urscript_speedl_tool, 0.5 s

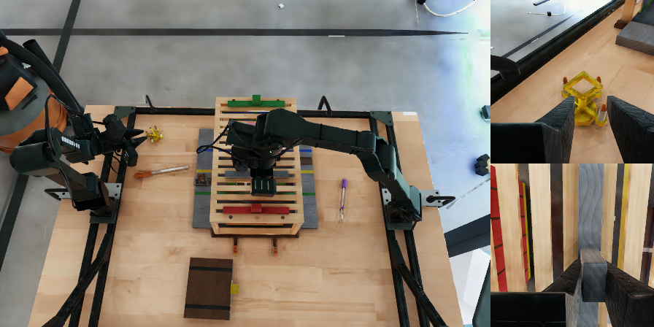R 35 848 358, -17 98 -1, 0 1 100, 14. L -346 988 549, 75 43 50, 55 0 -83, 24. Camera 1047, 0 91 41, 100 0 0

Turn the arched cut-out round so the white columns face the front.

speedl(in_tool([-0.004, 0.001, -0.035, 0.00, 0.07, 0.00]), a=5) # right
rq_move(255) # right
speedl(in_tool([0.000, 0.000, 0.000, 0.00, 0.00, 0.00]), a=5) # left
rq_move(177) # left
